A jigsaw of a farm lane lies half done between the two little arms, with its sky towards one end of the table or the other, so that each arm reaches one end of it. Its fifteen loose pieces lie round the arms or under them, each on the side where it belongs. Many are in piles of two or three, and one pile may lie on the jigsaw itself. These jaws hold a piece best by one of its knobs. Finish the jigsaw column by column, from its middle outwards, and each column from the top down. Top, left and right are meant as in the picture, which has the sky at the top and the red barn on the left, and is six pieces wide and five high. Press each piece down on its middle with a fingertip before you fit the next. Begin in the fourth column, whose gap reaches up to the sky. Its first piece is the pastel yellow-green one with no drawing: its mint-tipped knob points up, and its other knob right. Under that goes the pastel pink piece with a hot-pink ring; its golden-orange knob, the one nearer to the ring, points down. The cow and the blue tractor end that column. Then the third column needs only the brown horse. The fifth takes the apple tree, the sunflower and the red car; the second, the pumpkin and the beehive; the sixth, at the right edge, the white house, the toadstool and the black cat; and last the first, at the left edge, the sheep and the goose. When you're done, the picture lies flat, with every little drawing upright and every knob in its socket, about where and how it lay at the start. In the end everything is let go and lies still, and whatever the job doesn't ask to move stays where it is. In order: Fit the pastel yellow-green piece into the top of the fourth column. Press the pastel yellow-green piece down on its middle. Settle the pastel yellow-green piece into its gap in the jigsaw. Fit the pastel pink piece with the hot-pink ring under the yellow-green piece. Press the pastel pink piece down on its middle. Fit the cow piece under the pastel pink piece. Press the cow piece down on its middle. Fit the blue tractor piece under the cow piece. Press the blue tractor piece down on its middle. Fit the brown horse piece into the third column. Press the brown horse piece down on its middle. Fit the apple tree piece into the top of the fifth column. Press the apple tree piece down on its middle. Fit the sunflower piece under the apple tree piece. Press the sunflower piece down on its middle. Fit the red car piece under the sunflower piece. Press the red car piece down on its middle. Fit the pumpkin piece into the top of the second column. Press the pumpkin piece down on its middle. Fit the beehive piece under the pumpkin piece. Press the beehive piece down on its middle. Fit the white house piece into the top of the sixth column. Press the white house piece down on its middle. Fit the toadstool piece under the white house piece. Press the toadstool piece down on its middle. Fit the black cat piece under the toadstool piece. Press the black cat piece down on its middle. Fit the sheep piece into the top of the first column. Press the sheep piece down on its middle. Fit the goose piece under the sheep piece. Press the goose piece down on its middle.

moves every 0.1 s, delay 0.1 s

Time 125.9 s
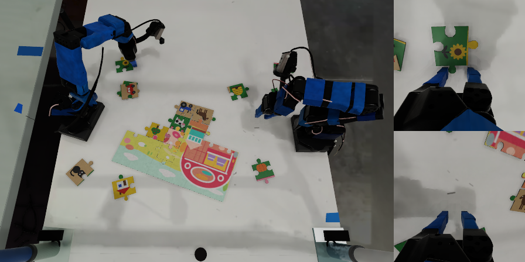C569 R544649320480598507598520495018 L451660375502600503520502402021

L500502497499500501489
L499502497498501501491
L499502497498500501492
L500501498499500501494
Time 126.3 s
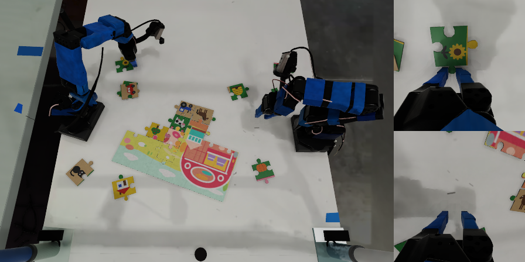C569 R544649320480598507598520495018 L451660375502600502520502402010

L500502498499500501495
L500502498499500500495
L500501498499500500505
L500501498
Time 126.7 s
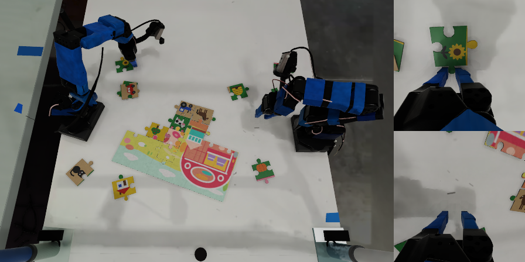C569 R544649320480598507598520495018 L451660375502600502520502402010

L500501498
hold
L502491500500502500509
L505481501500504500500
L510478496501517499500
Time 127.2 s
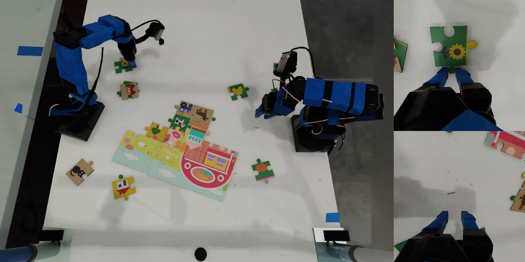C569 R544649320480598507598520495018 L450659373499600496519496402010

L516479492503530498500
L519486486502540498500
L521492483502547499500
L522494481502550498500
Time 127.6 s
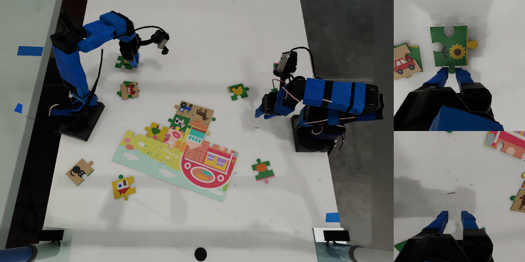C569 R544649320480598507598520495018 L457654368499600498464498407010

L521495481502550498500
L519495480502550498500
L517496479502550497500
L515496478502550497500
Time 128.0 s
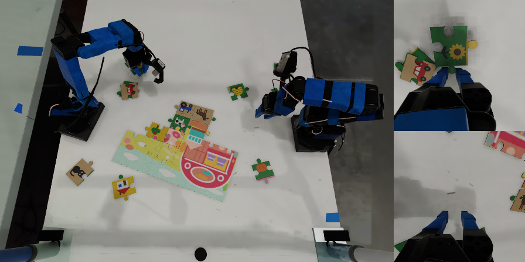C569 R544649320480598507598520495018 L463654358498600497410497456010

L514496477502551498500
L514495477502551497500
L512495477501550497500
L510496477501550497500
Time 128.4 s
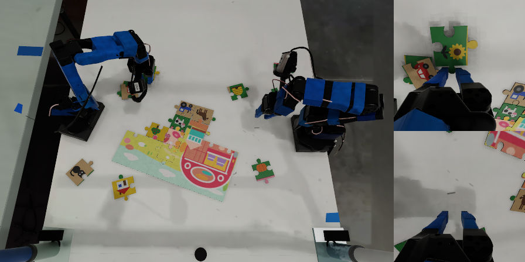C569 R544649320480598507598520495018 L468654348496600498404497529010

L509496477501550497500
L507496477501550497500
L506496477501550496500
L505496477501550496500
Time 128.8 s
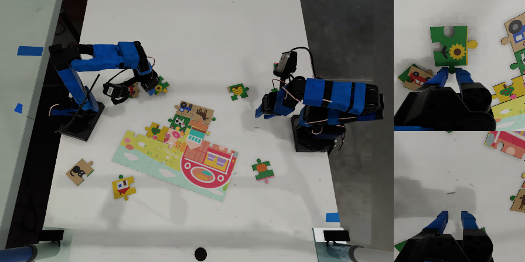C569 R544649320480598507598520495018 L469654338496600499450499586010

L504496478500549497500
L504496481500544497500
L503496484500539496500
L502502486500531496500
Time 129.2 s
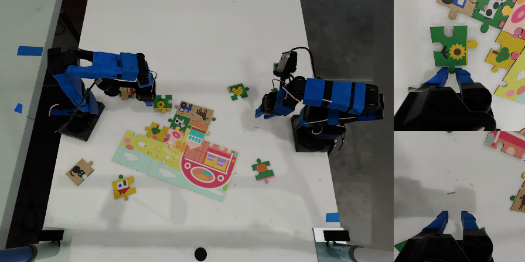C569 R544649320480598507598520495018 L469654330496600500513501599010

L501508487500525497500
L501509490500515497500
L503509494500506497500
L503505497500502498500
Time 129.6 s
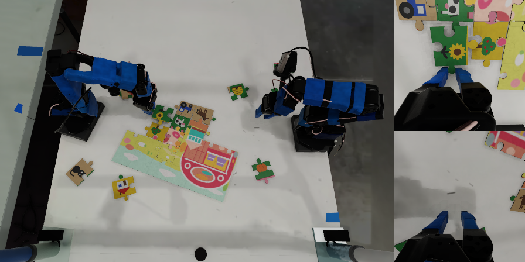C569 R544649320480598507598520495018 L469658326499600501535500594010

L503500498
L504498499
L504498499
L504498500
L505498500
L504498500
L502498500
hold
L501501498500502499500
L500503497500503500500
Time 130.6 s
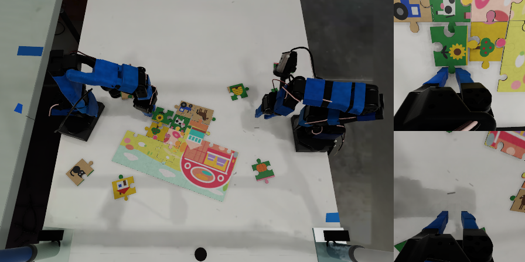C569 R544649320480598507598520495018 L469658325499600501536500593010

L500504499
L500505500
L499504500
L498502500
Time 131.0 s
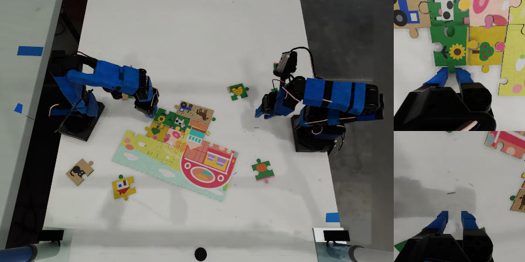C569 R544649320480598507598520495018 L470660325501600501538499593010

L498501500
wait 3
L500499501500499500500
L501497501500498500500
L501497501
L501498501
hold
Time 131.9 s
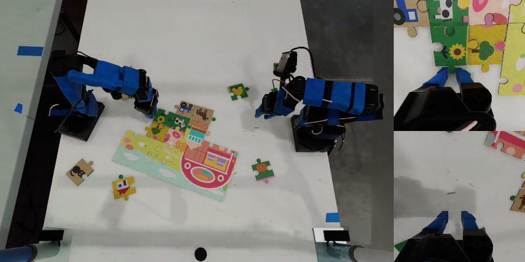C569 R544649320480598507598520495018 L469660325500600501538499593010

hold
hold
L500499501500499500514
L500499501500499500507
L501499500
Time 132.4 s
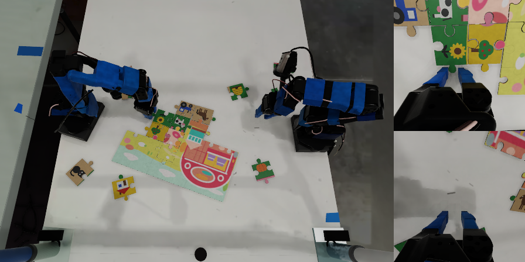C569 R544649320480598507598520495018 L469660325499600501538500593019

hold
hold
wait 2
L500499502
L501497505500498500500
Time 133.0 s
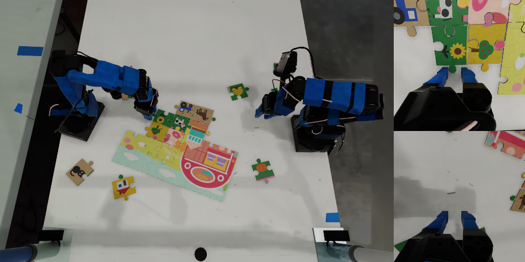C569 R544649320480598507598520495018 L469659325499600501538500593017

L504494501500493499500
L507491497500489497500
L513495494500479494500
L517499493499469492500
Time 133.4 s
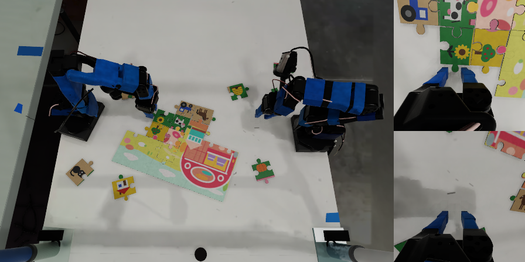C569 R544649320480598507598520495018 L471657325501600501524499597017

L519501492498466491500
L518501491496466491500
L516501492496471492500
L513501493496476494500
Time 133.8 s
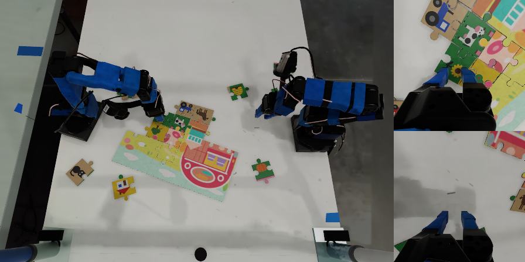C569 R544649320480598507598520495018 L479656322515599500470504595017

L507505494497483496500
L503509495498490497500
L497511497499496499500
L491512498
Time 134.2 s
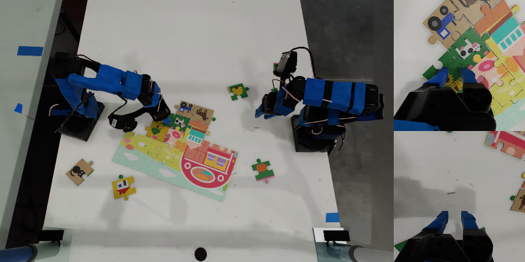C569 R544649320480598507598520495018 L481658321521598500454510588017

L492510499
L494507499
L494507499
L494506499500500503500
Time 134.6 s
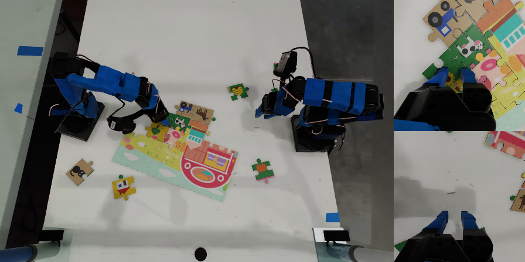C569 R544649320480598507598520495018 L481659320523597500454511588017

L500495499500500503500
L507483499500500503500
L506487499
L504495499
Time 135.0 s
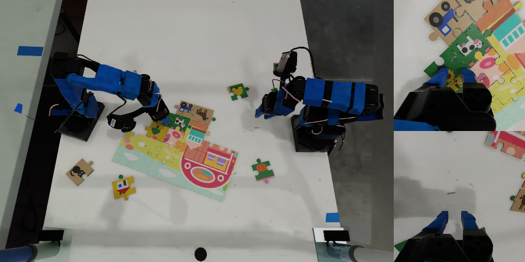C569 R544649320480598507598520495018 L483655320521598500454510588017

hold
hold
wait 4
L500494504500496501515
L501487508499493501515
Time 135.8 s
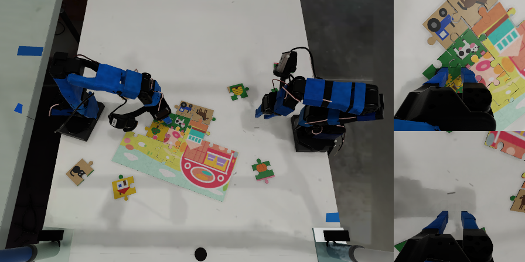C569 R544649320480598507598520495018 L481656320517598500452508588021

L497490515498482500511
L493496521497471499500
L484501526495461502500
L480501528495455502500
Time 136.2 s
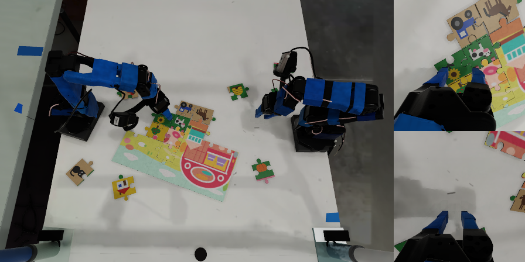C569 R544649320480598507598520495018 L478653327516599501424511564032

L477500528495453502500
L476500526495452502500
L475500523495451502500
L473500521495451502500
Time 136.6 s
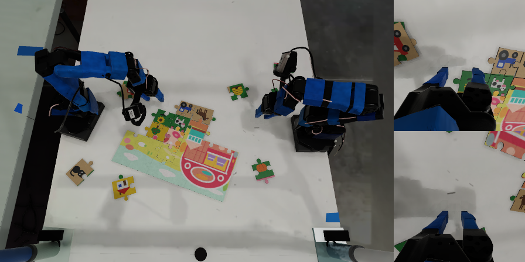C569 R544649320480598507598520495018 L469653338511599503401512497032

L473500518496452502500
L472500515496451502500
L472500512496451502500
L472500510496452502500
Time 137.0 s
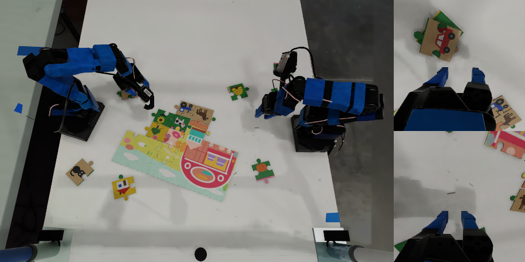C569 R544649320480598507598520495018 L458653344506600503427507432032

L472500507497452502500
L473500505497453501500
L477500502498459501500
L480500500498464502500
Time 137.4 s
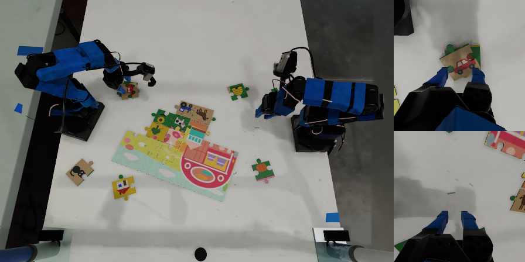C569 R544649320480598507598520495018 L447653346503600501484502401032

L484507501498471501500
L488513503499477501500
L492513502500487500500
L496510501500495500500
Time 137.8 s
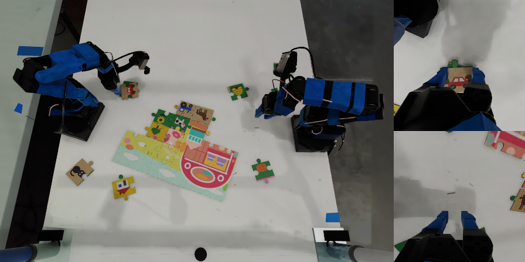C569 R544649320480598507598520495018 L442656346501600500516500401032

L498506501
L498502501
hold
hold
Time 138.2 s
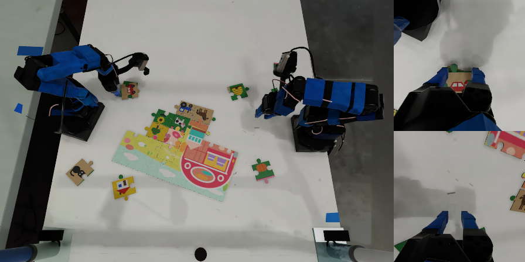C569 R544649320480598507598520495018 L442657346501600500517500401032

hold
L498503500500498500495
L498506499500497500495
L498508499499498501489
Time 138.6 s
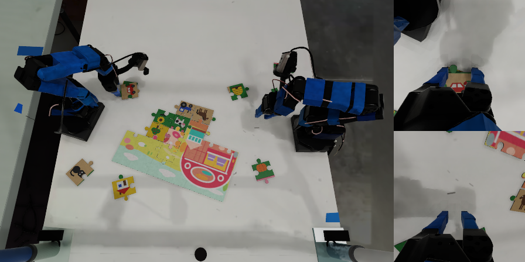C569 R544649320480598507598520495018 L442658346501600501518500402028

L498507499499499501489
L499503500500499500489
L500501500501500499489
L500501501501500499491
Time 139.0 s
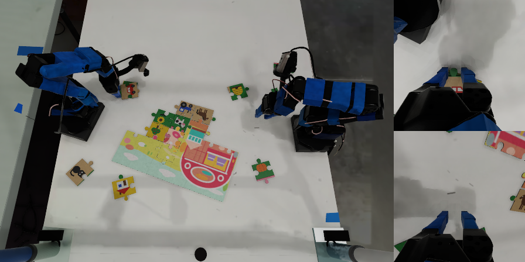C569 R544649320480598507598520495018 L442660346501600500519500402014

L499501500501500500493
L500501500500500500494
L500501500500499500495
L499501500500499500495
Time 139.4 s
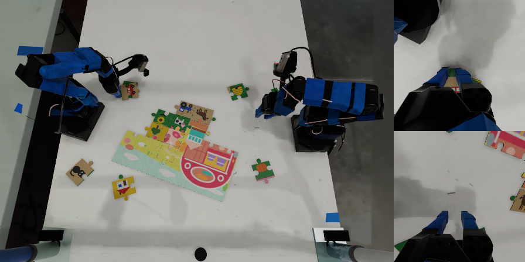C569 R544649320480598507598520495018 L442660346501600500519500402010

L500494501500500500509
L502487502
L511481501500494500500
L522478503502488498500
